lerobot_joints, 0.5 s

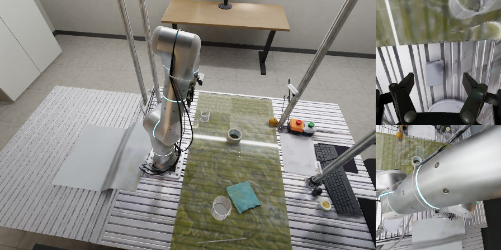R joints 58 -17 32 132 -15 57 106, 92 447 92, 0 1 -100, -7 -100 -1, 76. Camera 233 -563 1150, -10 60 -79, 99 15 0
{"j1.pos": 57.8, "j2.pos": -17.3, "j3.pos": 32.0, "j4.pos": 132.2, "j5.pos": -15.5, "j6.pos": 56.5, "j7.pos": 105.7, "grip.pos": 79}

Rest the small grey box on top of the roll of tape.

{"j1.pos": 65.3, "j2.pos": -24.6, "j3.pos": 26.7, "j4.pos": 133.6, "j5.pos": -23.7, "j6.pos": 63.4, "j7.pos": 114.2, "grip.pos": 83}
